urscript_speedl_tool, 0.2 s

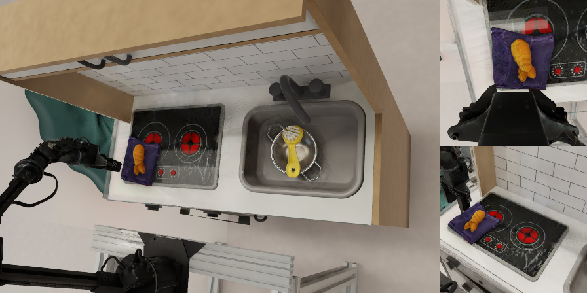R -658 612 151, 0 100 0, 98 -1 -21, 43. Camera 696, -50 84 22, 86 51 0

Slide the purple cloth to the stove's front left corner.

halt
